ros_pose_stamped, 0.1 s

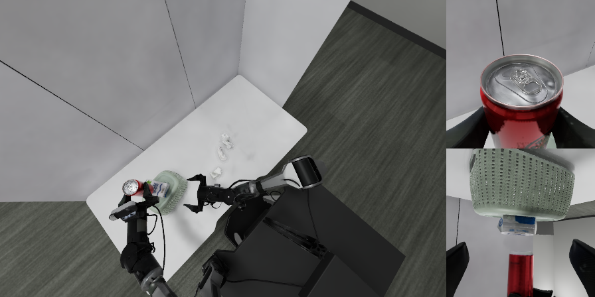R 306 164 165, 64 58 -51, -68 73 -2, 99. L 431 283 273, 87 -35 -36, -39 -92 -6, 57. Camera 188 69 875, 22 -21 -95, -68 -73 0
right_pose: {position: {x: 0.3063, y: 0.1642, z: 0.1653}, orientation: {x: -0.322, y: 0.806, z: 0.175, w: 0.464}}
right_gripper: {position: 0.0989}
left_pose: {position: {x: 0.4307, y: 0.2829, z: 0.2731}, orientation: {x: 0.803, y: -0.182, z: 0.560, w: 0.091}}
left_gripper: {position: 0.0568}

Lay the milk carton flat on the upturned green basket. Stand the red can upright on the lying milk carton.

right_pose: {position: {x: 0.3048, y: 0.1628, z: 0.1703}, orientation: {x: -0.314, y: 0.808, z: 0.182, w: 0.464}}
right_gripper: {position: 0.0995}
left_pose: {position: {x: 0.4280, y: 0.2697, z: 0.2603}, orientation: {x: 0.803, y: -0.193, z: 0.552, w: 0.112}}
left_gripper: {position: 0.0461}
